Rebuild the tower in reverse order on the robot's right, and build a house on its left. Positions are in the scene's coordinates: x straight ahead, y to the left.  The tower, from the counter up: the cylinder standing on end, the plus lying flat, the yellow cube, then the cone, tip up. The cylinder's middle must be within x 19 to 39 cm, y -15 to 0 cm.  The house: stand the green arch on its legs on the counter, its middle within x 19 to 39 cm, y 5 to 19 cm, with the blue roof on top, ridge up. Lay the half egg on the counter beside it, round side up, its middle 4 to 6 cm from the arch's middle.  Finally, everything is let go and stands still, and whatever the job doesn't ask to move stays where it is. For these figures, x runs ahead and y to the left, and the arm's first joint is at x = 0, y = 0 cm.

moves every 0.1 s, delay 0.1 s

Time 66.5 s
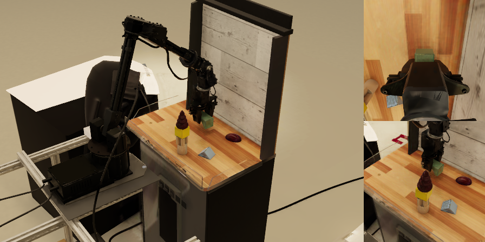C532 R518682553500600500418500443030

R487501507502499498490
R492503504501499499490
R495505502
R497506501499500501490
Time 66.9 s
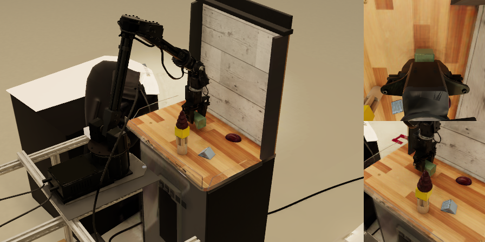C532 R514683555501600501419501441030

R496507500
R500501500
R504496500
R503497500
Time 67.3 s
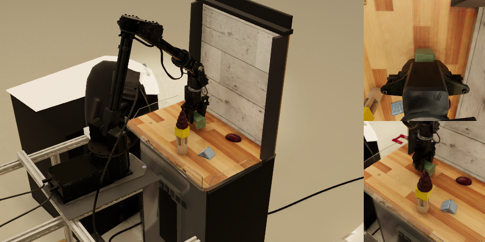C532 R514684555501600501419501441030

R502498500
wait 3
R501504498
R502511496500501501490
R502510498
R501509499
R500506501
R500505501
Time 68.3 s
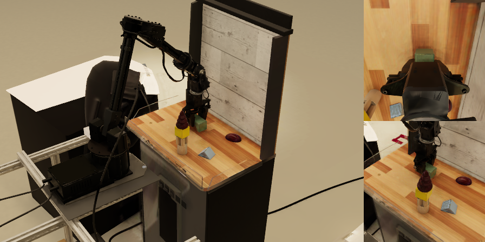C532 R515686554501600501418501442030

R500504500500500500518
R499502500500500500518
R500501500501500500514
hold
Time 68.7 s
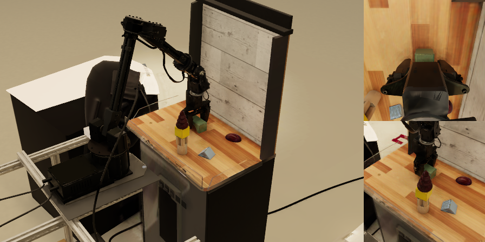C532 R515687554501600500418501442045

hold
hold
hold
R503482504502500498500
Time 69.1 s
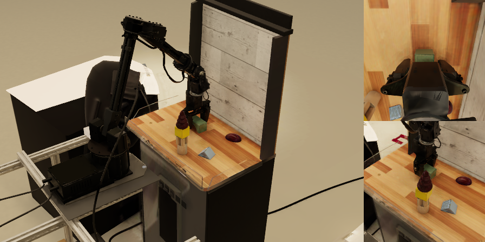C532 R514687554501600501418501442046

R506463508503500496500
R508470492502497500506
R512482476502494503506
R511493470500496505500
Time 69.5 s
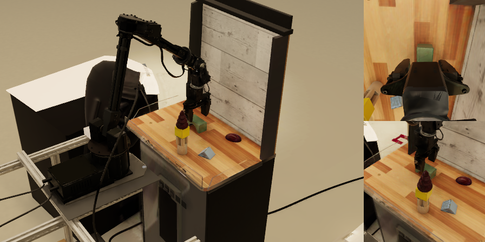C532 R516680552500600502421502438050

R511495469501495504500
R510495467503492504500
R510494467503494504500
R506496466503494504500
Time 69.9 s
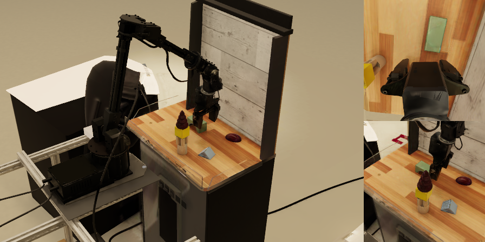C532 R520678542495600504428499430051

R501499465503493503500
R499500466503494503500
R500498481502497502500
R500500485502499501500
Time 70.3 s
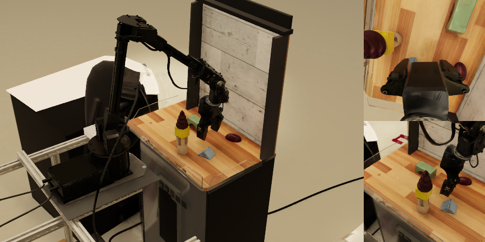C532 R522678527489599508437499422051

R498503483502496500500
R498504482501497500500
R500502487502499499500
R499504492501499500500
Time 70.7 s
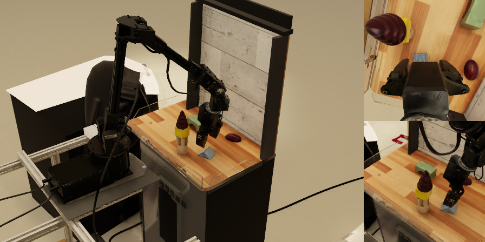C532 R520680521487599509441500419051

R499505495
R499506497500499501500
R498506497
R499505497500500501500
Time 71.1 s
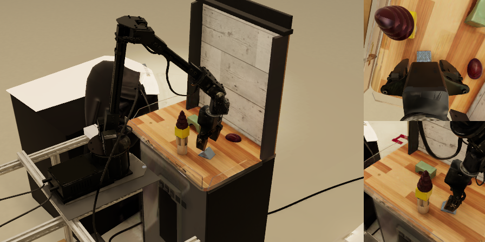C532 R520681519488599510442501418051

R500500500
R501497503500499500500
R501497502
R501498502
R501498501
hold
R499508503500498500500
R497516505
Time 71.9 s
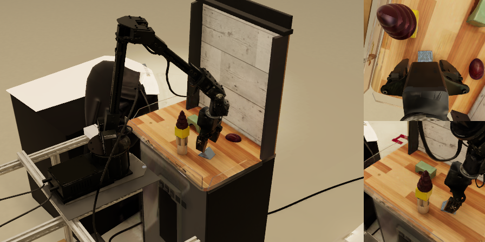C532 R520681518488599510443501418051

R498517504
R497515502
R499511501
R498508501
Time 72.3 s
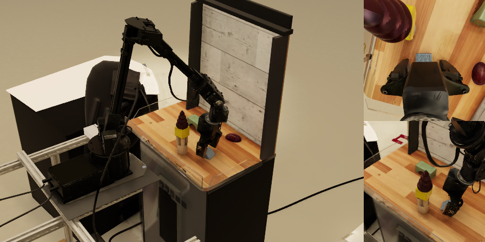C532 R520687519488599510443502418051

R499504501500499501460
R499501502500499501460
R499500502500499501463
R500500502500499500472
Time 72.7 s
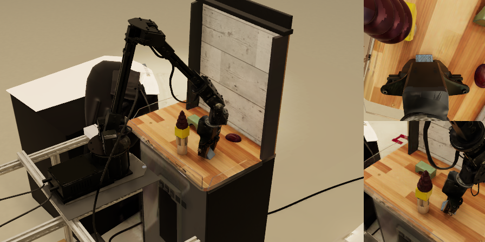C532 R520688519487599510443501418029

R500500502500499500472
R500500502500499500472
R506487501500500498490
R511474502501501495490
R507471514500504498490
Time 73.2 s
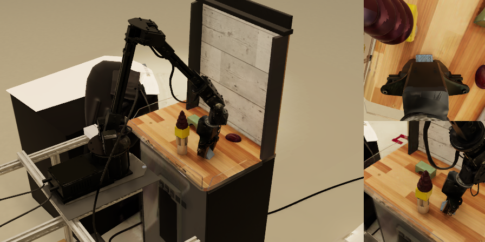C532 R519687519486599510444501417028

R504471526500507501490
R502480534500507501490
R502488538500507501490
R500491539500507501490
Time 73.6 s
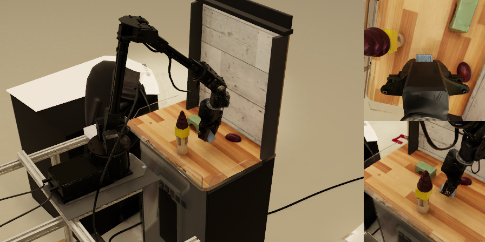C532 R521678528486598511435500424028

R497493539500508500490
R493495539500508499490
R492495538501507498490
R495496527501503498490
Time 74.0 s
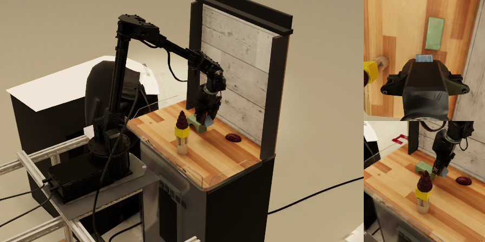C532 R520675542489599513425500434028

R492499521501503499490
R491502521501505500490
R490501521501503500490
R491501518501503499490
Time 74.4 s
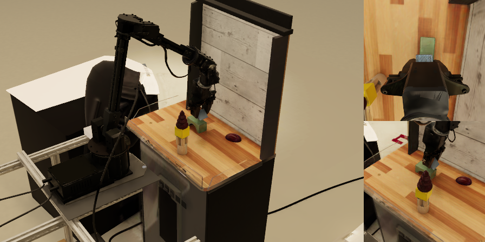C532 R517675549490598514422501438028

R496500512
R496503507500501500490
R496505504
R495505504499501501490
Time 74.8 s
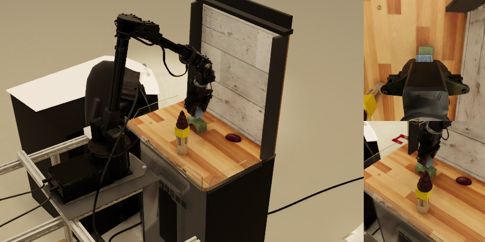C532 R514676554491598515420502440028

R495505504
R496504504
R500499502
R504495500500500499490
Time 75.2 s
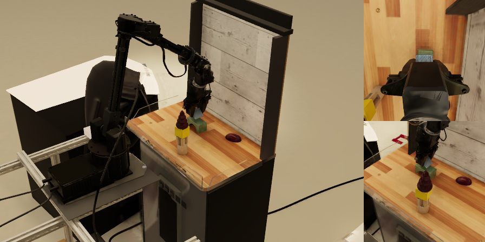C532 R514678555491598515420501441028

R503496500
R502497501
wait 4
R502505498
R504511494500502501490
R503511495
R502509499
R500506500
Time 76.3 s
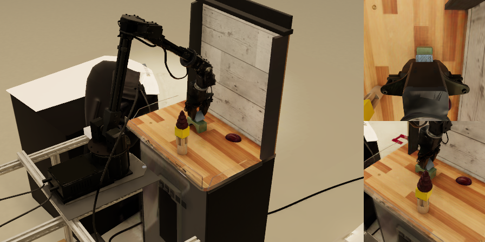C532 R515679554491599514418501442028

R500505500500499500490
R500504500500499499518
R500503500501500500518
R499502500500500500515
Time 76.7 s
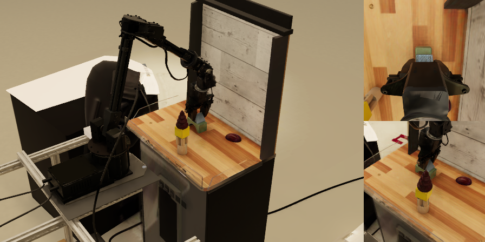C532 R515680554491599515418501443030

R499502500
R499502499
hold
R500502499
R502484502502499498500
R505466506503499496500
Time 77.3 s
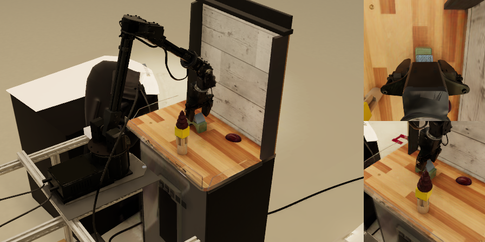C532 R515680554491598515418501443045

R516474495501494492507
R528483485501489488507
R524493484500492491500
R524497482500491491500
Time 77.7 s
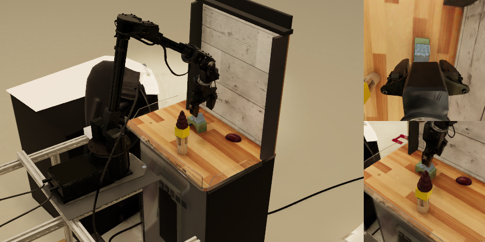C532 R519674551496599514424506435051

R527501478500487488500
R529506476499487488500
R528509478499488489500
R517509485499492494500
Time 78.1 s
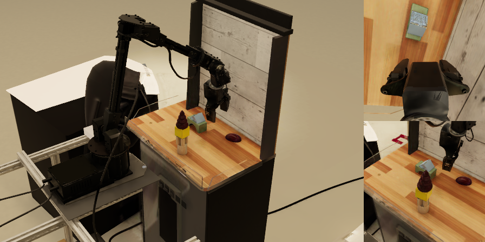C532 R531673544510598516440519422051

R514509487500494495500
R515511488500493494500
R513512488500495495500
R510509491500496496500
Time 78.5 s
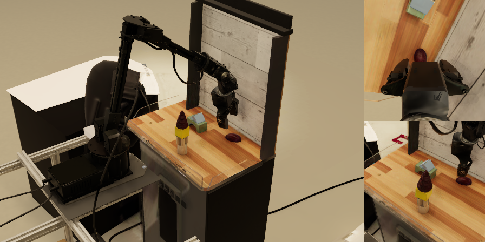C532 R537675540518597517450524417051

R505506494
R503507496500498498500
R502509497500497498500
R502510497500498499500
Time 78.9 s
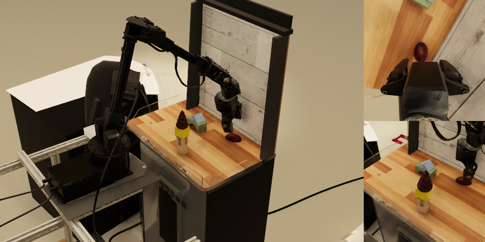C532 R540677537522596518456526414051

R502509497500498499500
R501503500
R499498503500499499500
R499498502
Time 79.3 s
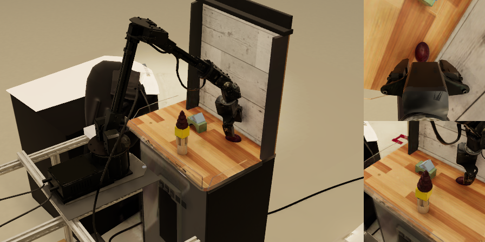C532 R541679537523596518459527413051

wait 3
R497510501
R495520503500498501500
R494520503
R496519501
R498512501
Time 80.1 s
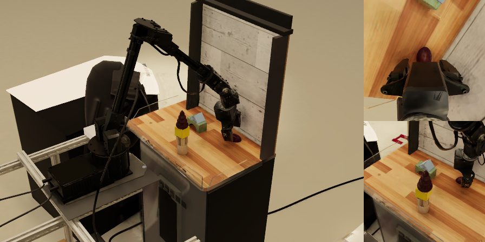C532 R540684537523595519459527413051

R498509501
R498506498492500503500
R499504496485501506500
R497505496483499508500
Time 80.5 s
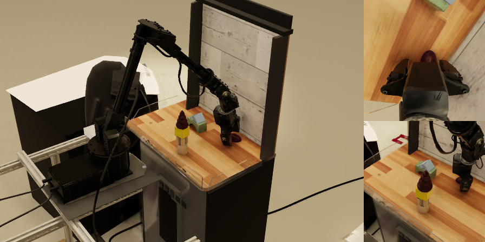C532 R539688536520597512458519411051

R499505496484499507500
R498505498490499505460
R500502501497500501460
R500501502500500500463
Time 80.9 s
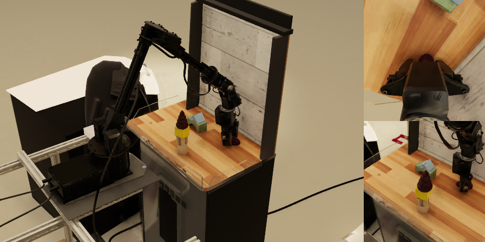C532 R539689534512599495458501409037

R500500502500500500471
R500501501500499500471
R500500502500499500471
R504489502501500498490
R509478504503500495490
R499486508502491498490
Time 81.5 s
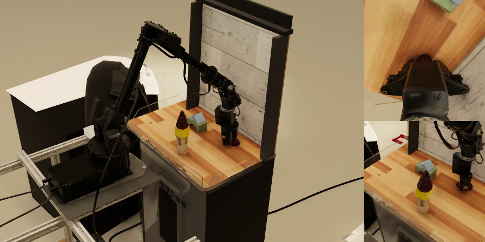C532 R538689534512599495457500409030

R490498513500483501490
R487501521500481501490
R488497530501480499490
R486501530500480500490
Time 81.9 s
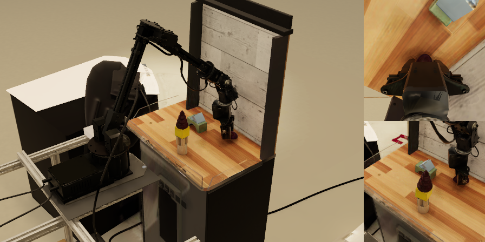C532 R536686540513599498477501403030

R485504529500482501490
R489504519500489501490
R493500518501489500490
R494499519501487499490
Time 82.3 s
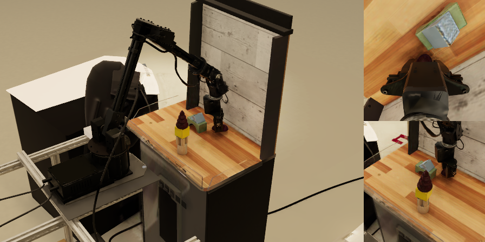C532 R531686549513599500499500400030

R493500518501489499490
R493501516501489499490
R496500514501489499490
R497500512501491499490
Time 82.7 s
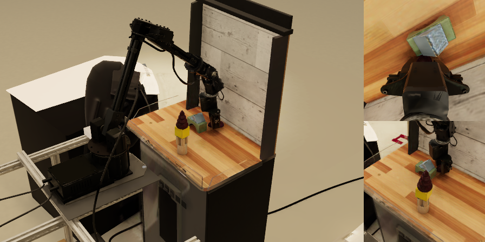C532 R528687554513599502514500401030

R498500509501494500490
R499501508501493500490
R500501508501492499490
R500500503500496499490
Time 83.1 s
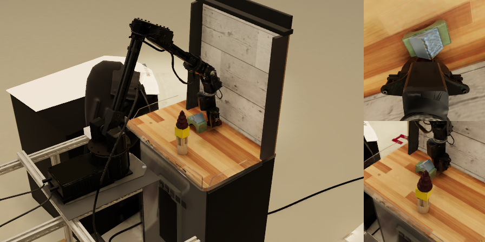C532 R527687556512599503524500403030

R501498499500500500490
R501498498
R501499498
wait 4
R498505501499499500490
R494510502
R496508501
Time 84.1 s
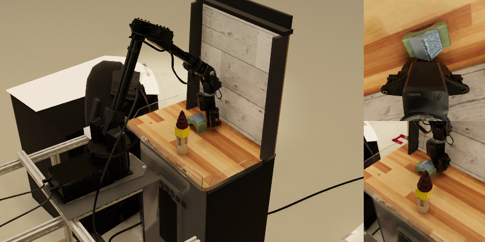C532 R527687557513599504526500404030

R498506500
R498504500499500500516
R498503500499500500516
R498503500500500500513
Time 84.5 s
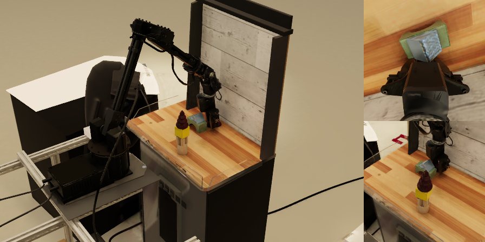C532 R527688557513599504527501404038

R498502500
R498502499
R498502499
R499502500
R504484502502500499500
R509465505504500497500
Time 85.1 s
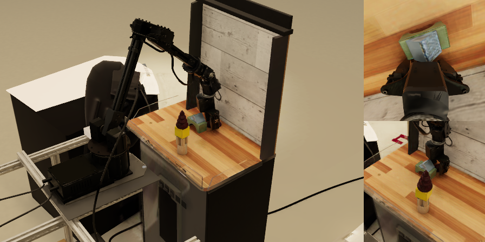C532 R527689557513599504527501404045

R503463499501501499500
R499462496499500501500
R495466495
R494466497
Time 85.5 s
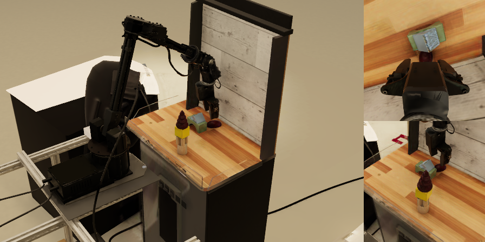C532 R526677556511599502527499404045

R493476498
R493489499501499500500
R492496498
R494496498499499501500
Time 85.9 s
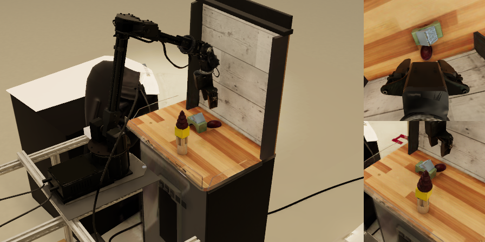C532 R524669555513599504527500404045

R498499498499500501500
R503501499500502500500
R503501499
hold
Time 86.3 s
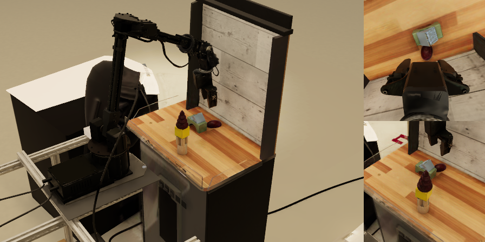C532 R524668555512599504527500404045

hold
hold
hold
hold
